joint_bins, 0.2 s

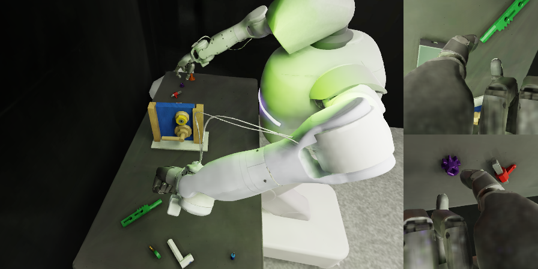R joints 80 -59 -16 60 -72 1 -10, 541 -491 56, 15 9 -98, -76 65 -5, 32, tips -52 -70 199, -48 -109 198, -29 -73 101, -9 -76 96, 11 -84 87. L joints 142 -55 -83 89 -123 -28 13, 492 364 165, 42 18 -89, 62 -78 13, 34, tips -46 75 196, -46 117 196, -23 80 98, -2 81 92, 15 86 84. Camera 364 727 826, 4 -70 -72, -100 -5 0

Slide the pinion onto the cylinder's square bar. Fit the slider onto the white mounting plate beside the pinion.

128 128 128 128 128 128 128 92 128 128 128 128 128 128 128 128 128 128 128 128 128 128 128 123 130 130 127 128 127 125 96 128 128 128 128 128 128 128 128 128 128 128 128 128 128 128
